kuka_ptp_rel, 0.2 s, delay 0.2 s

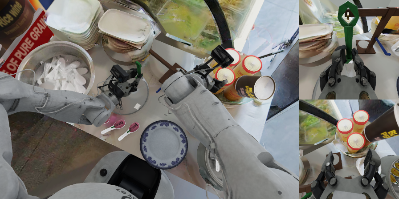R joints -150 98 130 -73 116 52 -39, 607 -62 234, 75 -32 -58, -39 -92 0, 97. L joints 20 -36 26 -102 -7 35 47, 499 217 136, 96 -23 -14, -23 -97 0, 15. Camera 240 13 891, 23 13 -96, 49 -87 0

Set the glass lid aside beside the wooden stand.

R: PTP_REL {A1 -1.39, A2 0.28, A3 -0.51, A4 2.70, A5 0.77, A6 0.79, A7 0.02}
R: GRIP(98.4)
L: GRIP(0.0)
